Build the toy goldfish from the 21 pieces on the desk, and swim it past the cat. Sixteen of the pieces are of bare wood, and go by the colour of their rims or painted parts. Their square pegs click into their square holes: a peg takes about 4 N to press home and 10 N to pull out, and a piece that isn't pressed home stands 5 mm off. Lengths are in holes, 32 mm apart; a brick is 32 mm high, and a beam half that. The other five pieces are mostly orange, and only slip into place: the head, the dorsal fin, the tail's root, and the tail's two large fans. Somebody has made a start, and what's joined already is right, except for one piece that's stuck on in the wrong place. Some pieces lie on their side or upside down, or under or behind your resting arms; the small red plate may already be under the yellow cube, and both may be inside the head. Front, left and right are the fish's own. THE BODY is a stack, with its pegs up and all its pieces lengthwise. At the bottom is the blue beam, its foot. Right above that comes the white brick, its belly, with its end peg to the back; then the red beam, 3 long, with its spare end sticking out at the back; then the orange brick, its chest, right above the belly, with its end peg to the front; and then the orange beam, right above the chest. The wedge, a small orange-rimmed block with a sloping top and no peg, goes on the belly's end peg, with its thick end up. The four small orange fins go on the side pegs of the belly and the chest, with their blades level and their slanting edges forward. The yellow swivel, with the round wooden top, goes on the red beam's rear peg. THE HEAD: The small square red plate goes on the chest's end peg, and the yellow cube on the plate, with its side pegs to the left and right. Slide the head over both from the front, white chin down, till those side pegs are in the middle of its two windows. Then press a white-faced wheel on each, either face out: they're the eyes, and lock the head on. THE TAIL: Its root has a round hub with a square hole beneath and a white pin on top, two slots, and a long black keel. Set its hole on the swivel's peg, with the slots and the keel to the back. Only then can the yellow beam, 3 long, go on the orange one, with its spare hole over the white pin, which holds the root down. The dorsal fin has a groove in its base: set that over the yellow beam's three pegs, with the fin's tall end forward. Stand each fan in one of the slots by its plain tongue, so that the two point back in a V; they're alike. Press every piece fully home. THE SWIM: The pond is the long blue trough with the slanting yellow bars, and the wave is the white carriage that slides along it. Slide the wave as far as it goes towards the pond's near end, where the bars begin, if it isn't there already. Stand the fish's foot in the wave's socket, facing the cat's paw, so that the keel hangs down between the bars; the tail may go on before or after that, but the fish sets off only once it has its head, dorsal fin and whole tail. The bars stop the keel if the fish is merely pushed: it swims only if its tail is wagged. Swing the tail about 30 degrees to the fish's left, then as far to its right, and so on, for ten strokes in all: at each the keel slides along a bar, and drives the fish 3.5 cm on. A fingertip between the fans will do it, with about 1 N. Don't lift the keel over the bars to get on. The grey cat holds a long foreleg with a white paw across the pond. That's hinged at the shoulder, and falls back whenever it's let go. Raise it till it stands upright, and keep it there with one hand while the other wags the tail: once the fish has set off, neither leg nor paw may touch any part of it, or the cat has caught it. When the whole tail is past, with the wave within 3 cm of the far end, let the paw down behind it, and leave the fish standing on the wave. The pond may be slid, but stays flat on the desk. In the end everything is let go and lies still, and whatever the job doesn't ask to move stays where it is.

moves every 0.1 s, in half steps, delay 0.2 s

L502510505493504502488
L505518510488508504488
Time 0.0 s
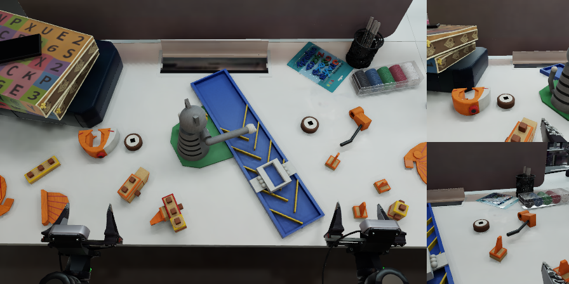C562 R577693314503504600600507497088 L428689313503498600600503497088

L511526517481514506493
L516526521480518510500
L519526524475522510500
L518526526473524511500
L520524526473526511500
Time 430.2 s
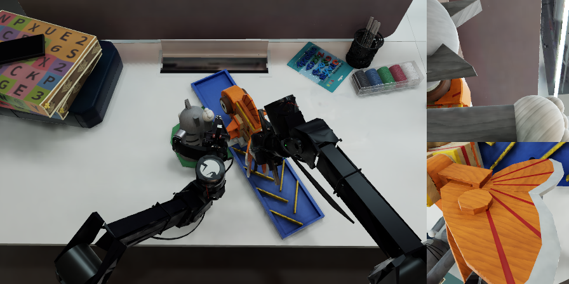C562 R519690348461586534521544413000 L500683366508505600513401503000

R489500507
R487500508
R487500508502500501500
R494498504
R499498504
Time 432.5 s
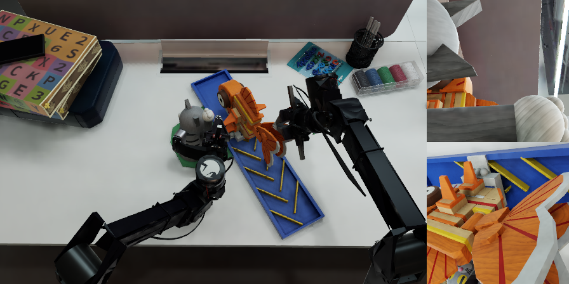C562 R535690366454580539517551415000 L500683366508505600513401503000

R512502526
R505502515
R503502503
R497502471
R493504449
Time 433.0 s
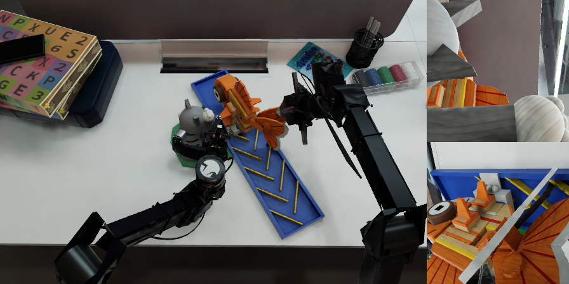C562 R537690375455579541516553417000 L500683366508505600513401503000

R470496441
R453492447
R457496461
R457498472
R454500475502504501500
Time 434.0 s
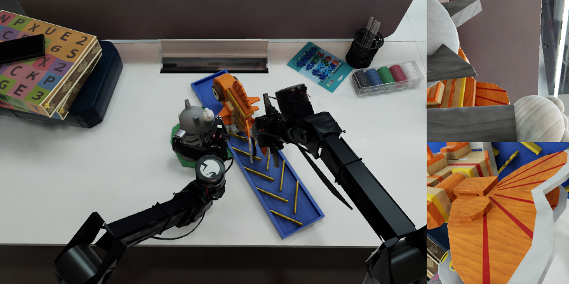C562 R518690361453577543516555418000 L500683366508505600513401503000

R463496502
R470496502
R478498503501500503500
R487498502
R490498503
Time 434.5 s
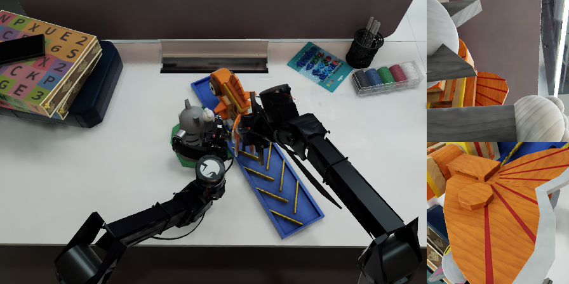C562 R511689363450574545514558420000 L500683366508505600513401503000

R487498506501500503500
R485500507
R485500507
R490498505
R496498501
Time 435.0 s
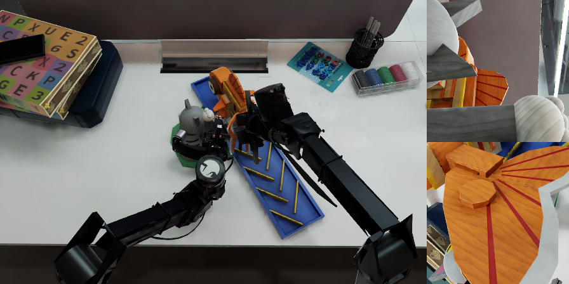C562 R508689364449573545513558420000 L500683366508505600513401503000

hold
hold
hold
R517502495
R535502491
R556500505
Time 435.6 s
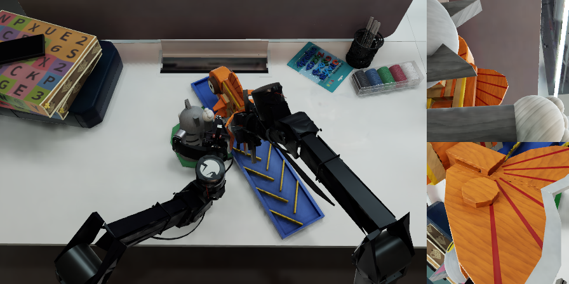C562 R507690364449573545513558420000 L500683366508505600513401503000

R568496524
R554500521
R554502521
R557500525503496499500
R544502520
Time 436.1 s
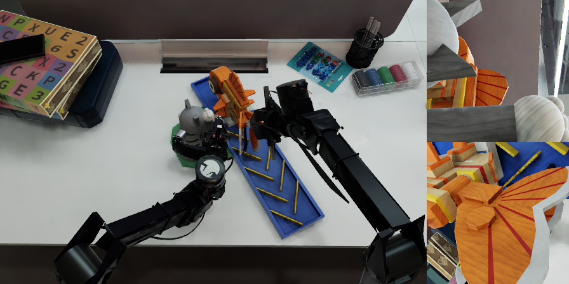C562 R519690367449573546511559420000 L500683366508505600513401503000

R528504535504498501500
R515502554506496506500
R515502552506498506500
R522500559507500505500
R522498569508500503500
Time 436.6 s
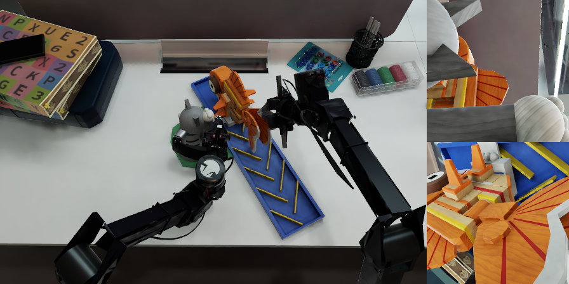C562 R526690376446570547510561421000 L500683366508505600513401503000

R523502559
R523504542503502499500
R522506533
R520506522
R519508511
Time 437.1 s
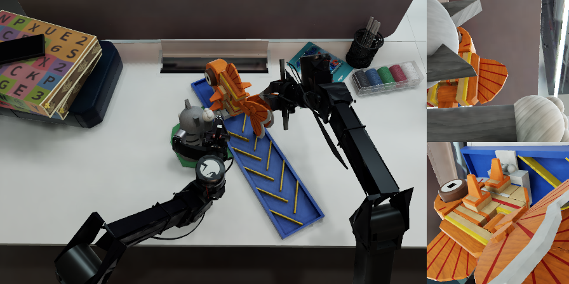C562 R527688388442565549509565424000 L500683366508505600513401503000

R511508481
R503510455
R483510441497504497500
R461502448
R452490462
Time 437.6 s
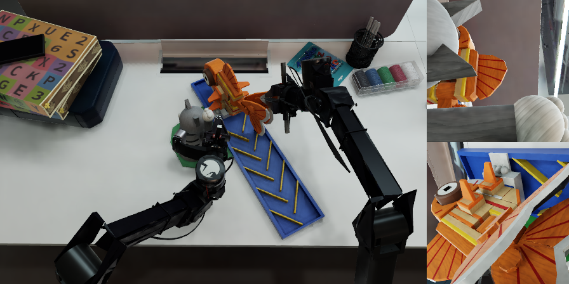C562 R528690386443566549509565424000 L500683366508505600513401503000

R453492472
R452494479
R440492489507502505500
R437490497509502510500
R450488503509502510500
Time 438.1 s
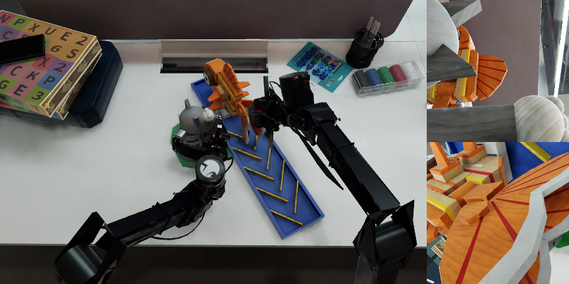C562 R516690376444566549509564424000 L500683366508505600513401503000

R452490504506498508500
R456496505504498508500
R463498508502498505500
R471496509
R478496507503500503500
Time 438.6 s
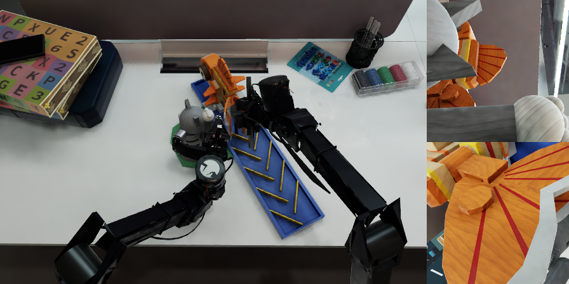C562 R505689377441561553504568427000 L500683366508505600513401503000

R486498503
R487498506
R487498506
R485498507501498503500
R483500505
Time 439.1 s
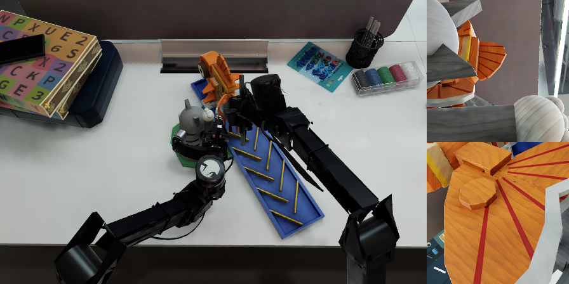C562 R501689379440559554503569428000 L500683366508505600513401503000

R488500504
R493498502
hold
hold
hold
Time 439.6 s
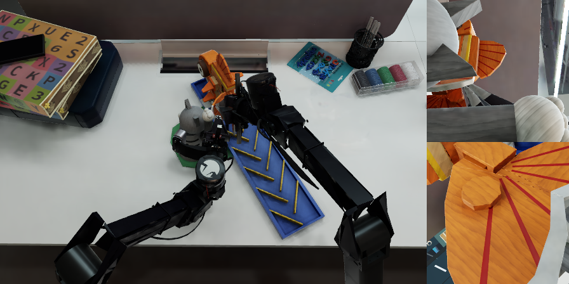C562 R499689380439558554503570428000 L500683366508505600513401503000

hold
R515502493
R531502485
R555498501
R568490522506500500500
R559494525507500498500
R556498527
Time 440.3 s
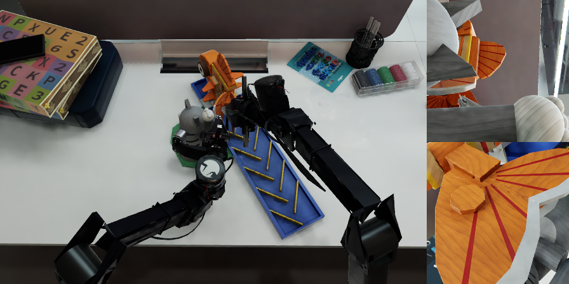C562 R504690379439559553503568427000 L500683366508505600513401503000

R557498531
R541498523
R531504539504500501500
R517502553504498506500
R520502558506500506500
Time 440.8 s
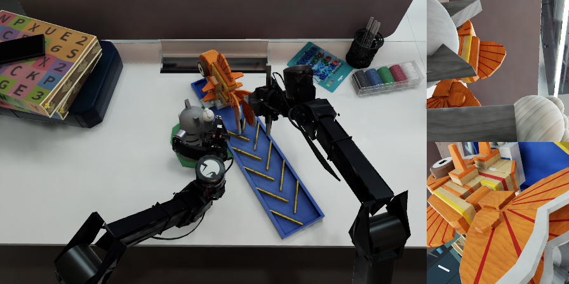C562 R517689386439557555502571429000 L500683366508505600513401503000

R524500551505502504500
R519500543506502502500
R517502536
R516504531503502499500
R518504526
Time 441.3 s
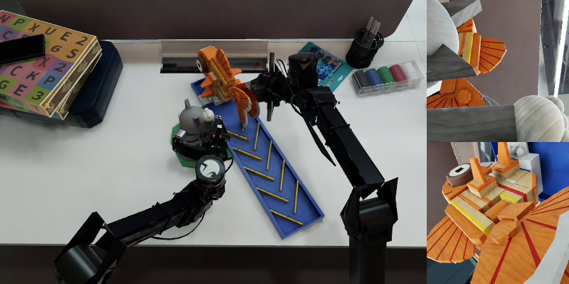C562 R519688397435551556499573432000 L500683366508505600513401503000

R518504521503502499500
R517504519
R518504521
R518506521
R518506521501504498500
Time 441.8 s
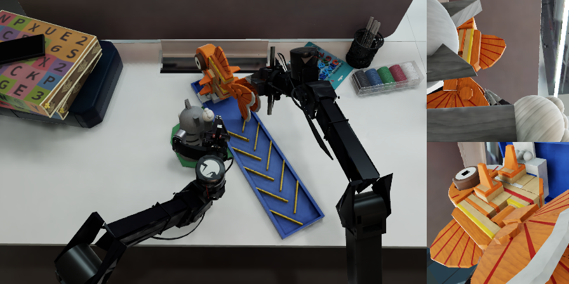C562 R519688402434550556499574433000 L500683366508505600513401503000

R517508517
R516508510
R517508506
R517508506
R517508506
